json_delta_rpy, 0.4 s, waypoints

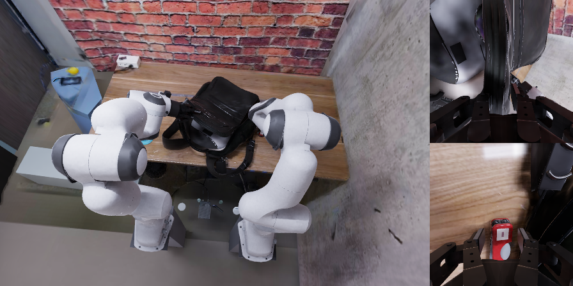R 518 -279 39, 20 18 -96, 8 98 20, 46. L 462 98 249, 26 -77 -58, 50 -40 76, 25. Camera -196 -33 1206, 47 2 -88, 8 -100 2

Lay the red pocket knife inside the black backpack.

{"right": {"position": {"x": 11.9, "y": 1.0, "z": -15.1}, "rotation": {"roll": 0.2, "pitch": 0.0, "yaw": -0.1}, "grip": 0.55}, "left": {"position": {"x": 0.0, "y": -0.1, "z": -0.3}, "grip": 0.29}}
